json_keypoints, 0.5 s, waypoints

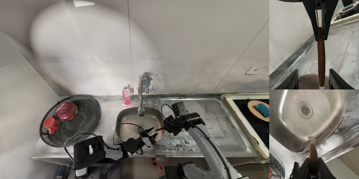R 222 -209 323, 22 36 -91, -75 -53 -39, 11. L 209 -141 291, 57 -82 3, -73 -52 -43, 39. Camera -59 -40 1013, 66 3 -75, 0 -100 -3
{"right": {"points": [195.9, -251.5, 431.7, 233.9, -200.5, 328.8, 210.9, -216.9, 316.8]}, "left": {"points": [140.6, -42.6, 287.4, 187.2, -156.7, 278.3, 230.8, -125.5, 304.1]}}

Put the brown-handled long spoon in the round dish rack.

{"right": {"points": [195.9, -251.5, 431.7, 229.9, -203.4, 326.7, 214.9, -214.0, 318.9]}, "left": {"points": [155.9, -65.5, 271.0, 201.6, -179.5, 256.0, 246.3, -149.1, 282.7]}}
